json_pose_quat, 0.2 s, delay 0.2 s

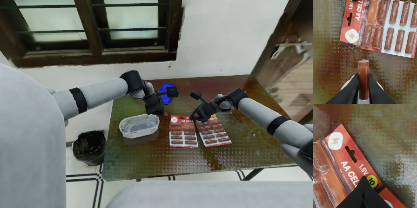R 549 -111 15, 15 61 -78, 77 -56 -30, 0. L 507 43 100, 6 -42 -90, -99 -14 0, 13. Base. Camera 64 61 613, 70 0 -72, 0 -100 0
{"right": {"position": [0.549, -0.111, 0.015], "rotation": [0.265, -0.860, -0.386, -0.204], "gripper": 0.000}, "left": {"position": [0.507, 0.043, 0.100], "rotation": [0.144, 0.738, -0.638, 0.167], "gripper": 0.013}, "base": [0.000, 0.000, 0.000]}

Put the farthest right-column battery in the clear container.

{"right": {"position": [0.546, -0.112, 0.013], "rotation": [0.265, -0.861, -0.385, -0.199]}, "left": {"position": [0.503, 0.084, 0.099], "rotation": [0.133, 0.767, -0.605, 0.165], "gripper": 0.000}}
